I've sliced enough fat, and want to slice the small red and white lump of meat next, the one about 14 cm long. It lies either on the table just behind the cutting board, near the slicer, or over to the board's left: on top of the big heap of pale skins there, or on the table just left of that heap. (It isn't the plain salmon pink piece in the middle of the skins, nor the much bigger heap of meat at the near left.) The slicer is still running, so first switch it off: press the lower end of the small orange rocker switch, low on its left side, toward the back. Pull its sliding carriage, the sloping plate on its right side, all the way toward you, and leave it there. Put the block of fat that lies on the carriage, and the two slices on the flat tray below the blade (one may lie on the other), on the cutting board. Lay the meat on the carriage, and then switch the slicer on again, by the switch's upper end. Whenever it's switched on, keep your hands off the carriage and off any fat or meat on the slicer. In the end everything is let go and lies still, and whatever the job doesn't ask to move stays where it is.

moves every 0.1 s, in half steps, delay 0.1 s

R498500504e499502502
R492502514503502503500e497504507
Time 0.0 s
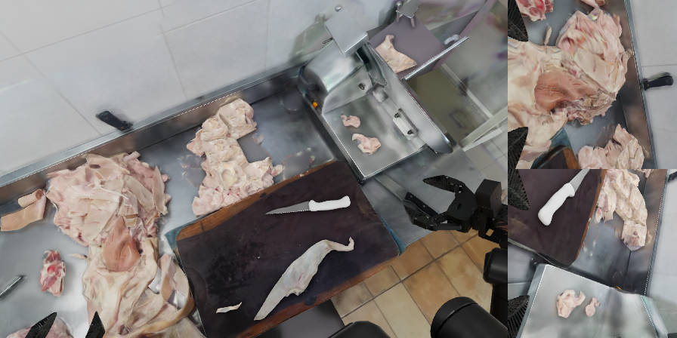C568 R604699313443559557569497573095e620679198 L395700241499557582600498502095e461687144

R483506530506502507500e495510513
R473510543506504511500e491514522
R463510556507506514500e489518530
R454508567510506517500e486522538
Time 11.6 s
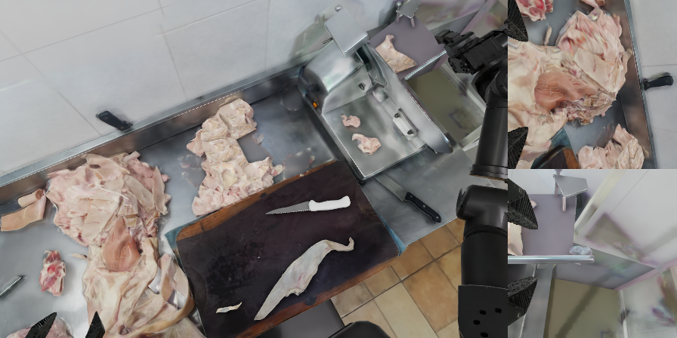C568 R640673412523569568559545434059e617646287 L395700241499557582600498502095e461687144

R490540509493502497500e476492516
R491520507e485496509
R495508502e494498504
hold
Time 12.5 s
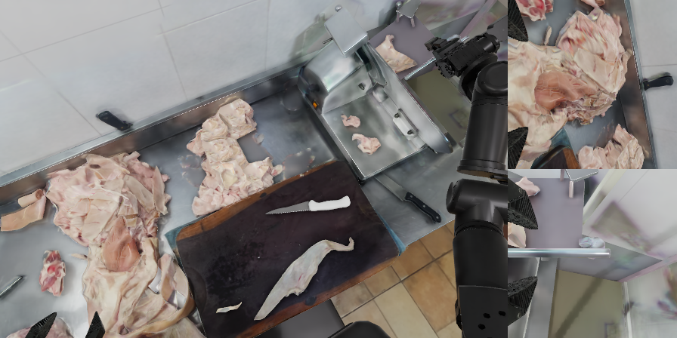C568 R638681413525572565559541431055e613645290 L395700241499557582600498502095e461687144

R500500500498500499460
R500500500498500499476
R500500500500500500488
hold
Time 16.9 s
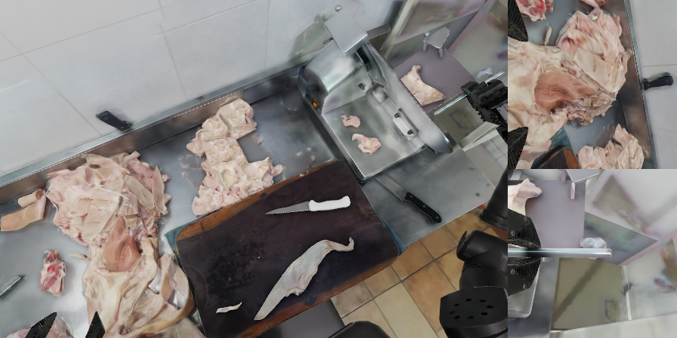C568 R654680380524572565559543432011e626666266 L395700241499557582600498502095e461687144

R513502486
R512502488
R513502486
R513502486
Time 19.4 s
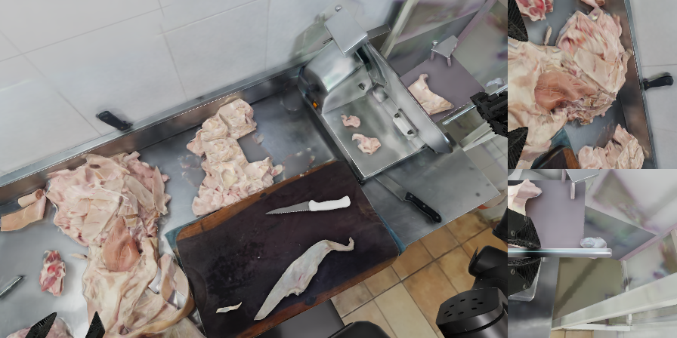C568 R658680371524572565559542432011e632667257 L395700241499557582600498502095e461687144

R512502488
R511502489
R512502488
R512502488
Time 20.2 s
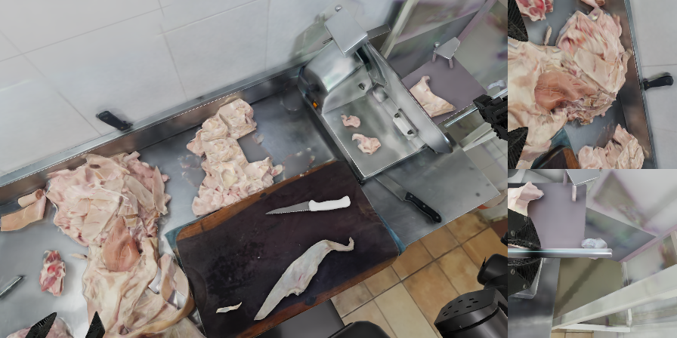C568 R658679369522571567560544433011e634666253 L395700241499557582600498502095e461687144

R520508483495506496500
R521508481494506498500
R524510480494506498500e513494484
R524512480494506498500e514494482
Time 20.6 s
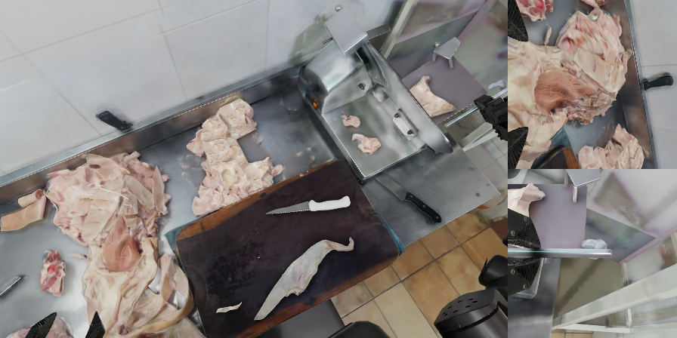C568 R658679368522571567560544434011e635666253 L395700241499557582600498502095e461687144

R526514479493506495500
R500500500500500500500
R500500500
R503502497
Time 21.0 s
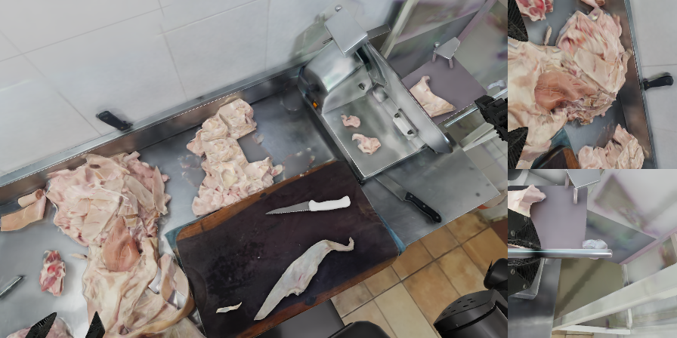C568 R658678368521571567561545434011e637665251 L395700241499557582600498502095e461687144

R503502497
R503502497
R502500496500500500540
R502496496500500500540
R482476506498492495540
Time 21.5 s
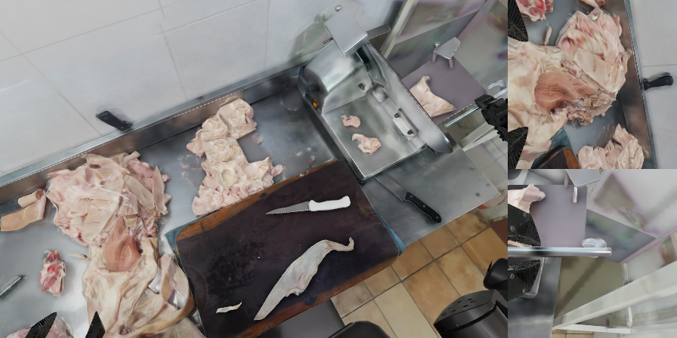C568 R658678367522571567560544434028e637665252 L395700241499557582600498502095e461687144

R463458515498486490540
R465456522497478486528
R471468522495474485517e535442510
R481474520495474485506e535438509
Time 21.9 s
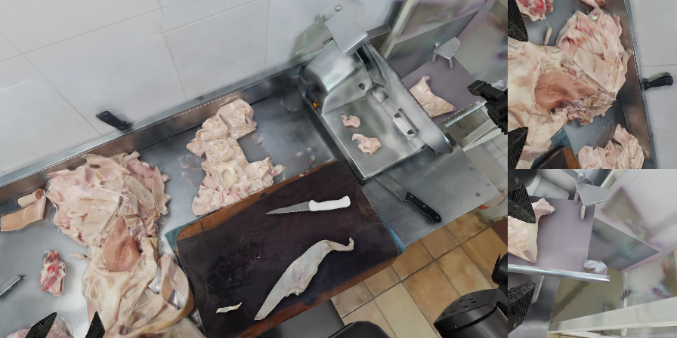C568 R652672370518571568570539440074e639660254 L395700241499557582600498502095e461687144

R482480516494474482500
R480482517494474484500
R479480519494474484500
R488486512496486490500
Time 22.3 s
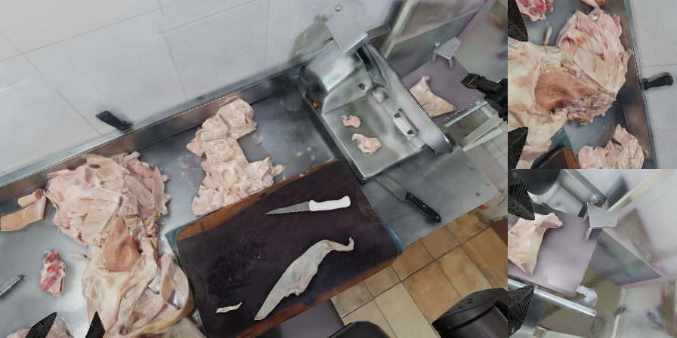C568 R648668374512572568584529454078e644649257 L395700241499557582600498502095e461687144

R498494504500496496500
hold
hold
hold
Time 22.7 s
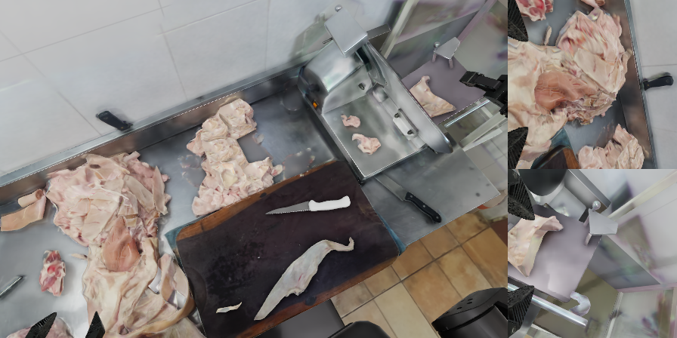C568 R647667375512572568586526457078e645645258 L395700241499557582600498502095e461687144

hold
R497500501e499498502
R498500506501498498500e499498502
R496502514503496497500e498498504
R494504519505494493500e498498504
R494504524506492492500e498498506
R490502528506490492500e497498507
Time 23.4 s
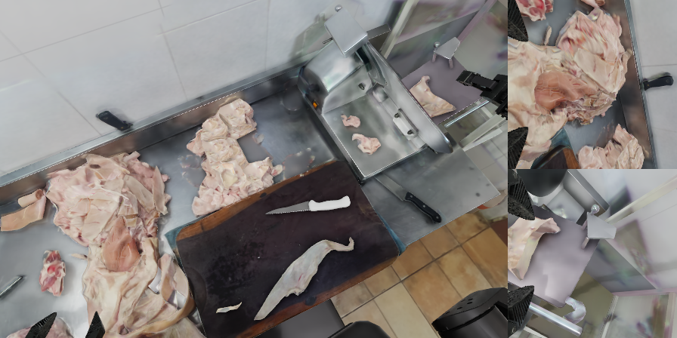C568 R647668378512570571589525461078e645646259 L395700241499557582600498502095e461687144

R489504530508488491500e497498507
R489506532509486489500e497500507
R484508532508484486500e494500508
R481510533506480485500e493500510
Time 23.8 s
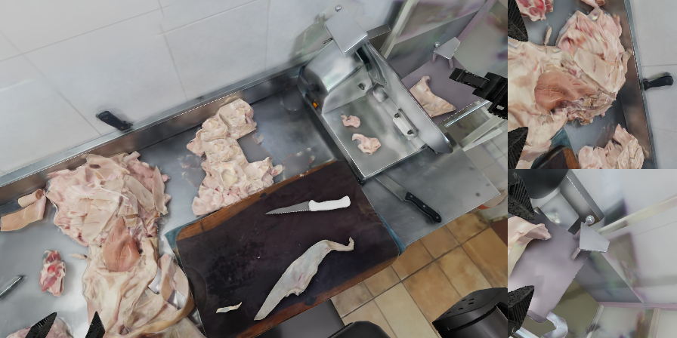C568 R645669384510564576594519471078e644645260 L395700241499557582600498502095e461687144

R480512533506478485500e495498511
R480510531507478483500e496498509
R480514526505476483500e494498508
R477516523502474481500e493498510
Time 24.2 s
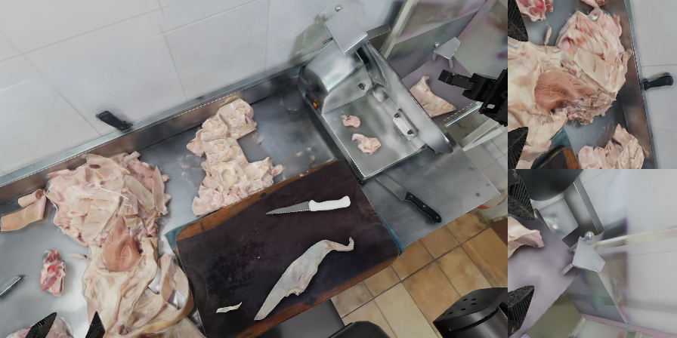C568 R641672391505560580599509487078e643646262 L395700241499557582600498502095e461687144

R477518518500474480500e493498512
R479518515499474482500e493498510
R479522508497472481500e493498510
R481524503493472480500e493496510
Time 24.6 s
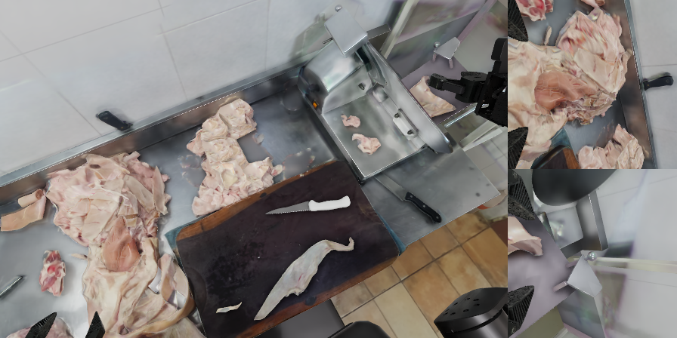C568 R637677394496560580599494510078e642646264 L395700241499557582600498502095e461687144

R484526497491474481500e495496513
R487524495491476481500e493496510
R489524489488476482500e493496510
R491524485485478483500e493496510
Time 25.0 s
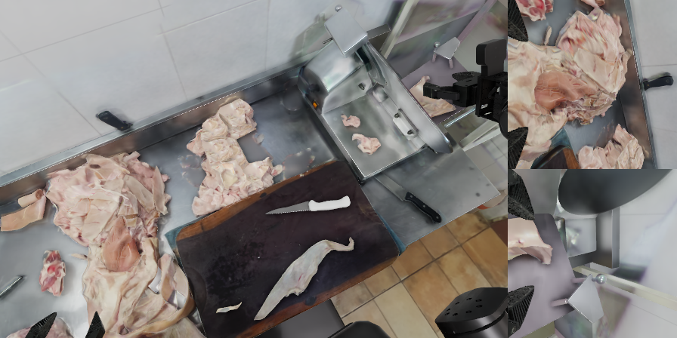C568 R634682393491566575595483527078e641645266 L395700241499557582600498502095e461687144

R496520483487480484500e493496510
R499518482487482484500e497496507
R502518479485484485500e496496509
R502514479485486485500e494496508
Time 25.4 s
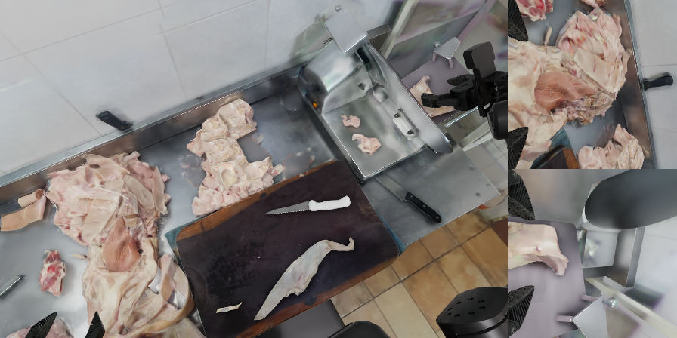C568 R634687389489575565587476543078e640645267 L395700241499557582600498502095e461687144

R504510480488488488500e497498507
R504508480489490491500e498498504
R505506483489492491500e498498506
R504504484491492492500e498496506
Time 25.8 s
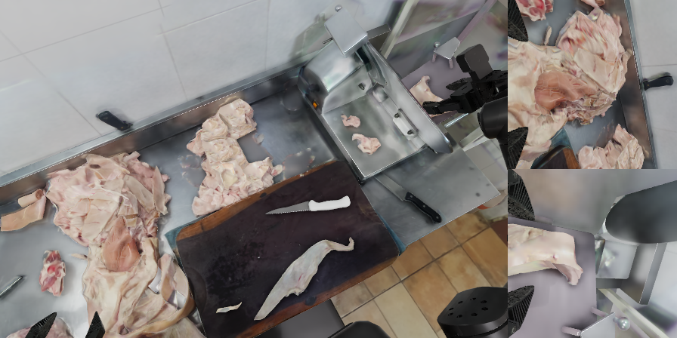C568 R635690384490582556580474553078e639645269 L395700241499557582600498502095e461687144

R505502487492494492500e499496502
R506500492496496494500e499498502
R502500496e499498502
Re499498502
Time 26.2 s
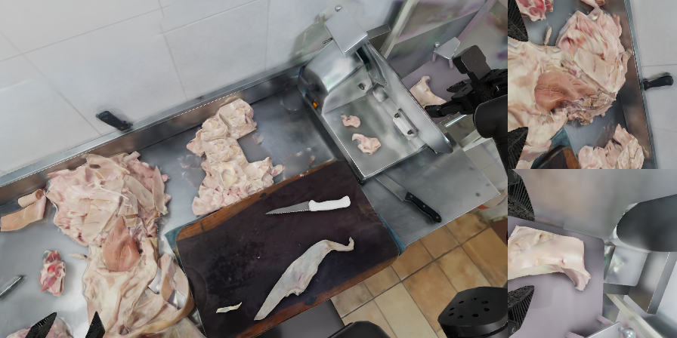C568 R636691382492585553578473556078e639645269 L395700241499557582600498502095e461687144

hold
hold
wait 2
R501500503499500497500
R500504504
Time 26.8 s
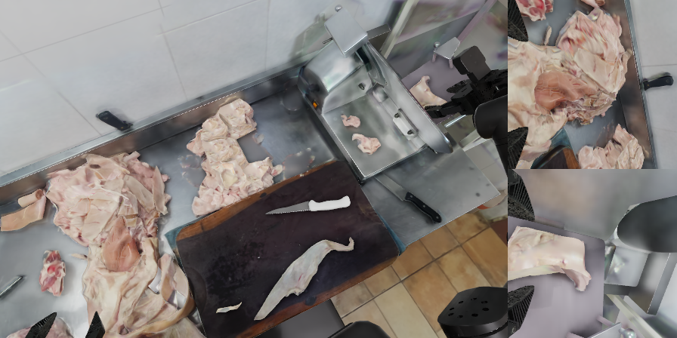C568 R635691382492585552578472557078e639645269 L395700241499557582600498502095e461687144

R500506504
R500508504499502497500
R500510504
R498510504501500498500
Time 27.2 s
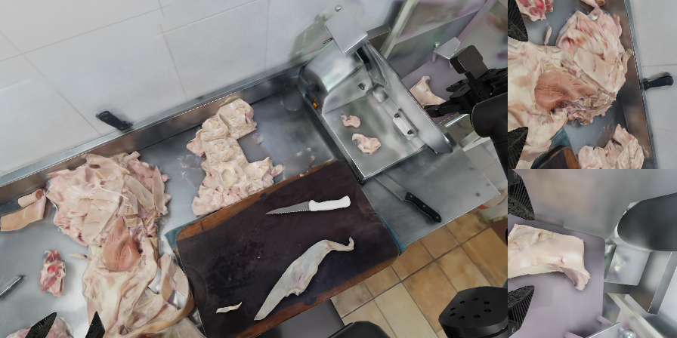C568 R636692383494585552578471556078e638645270 L395700241499557582600498502095e461687144

R500510504
R498512504499500497500
R500510504
R498510504499500497500
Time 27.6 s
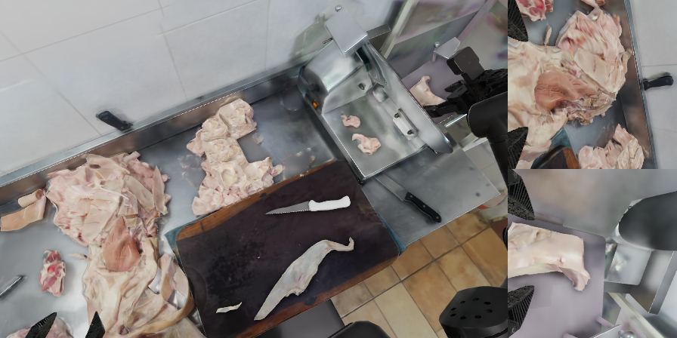C568 R636693384495585552577470556078e637645271 L395700241499557582600498502095e461687144

R500510504
R498512504500500496500
R498510504
R497510503
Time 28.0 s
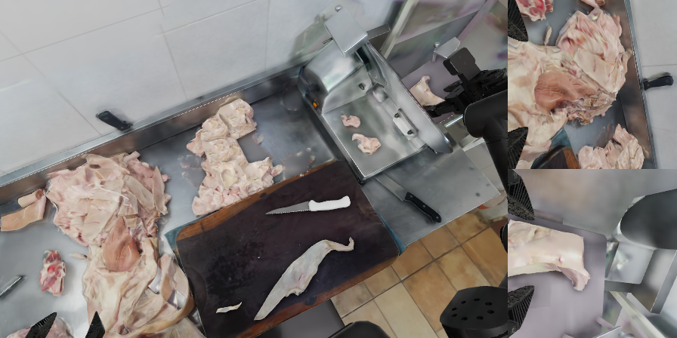C568 R636694385497585553577468556078e637646271 L395700241499557582600498502095e461687144

R498510504
R498512504499500497500
R498512504
R498510506502500496500
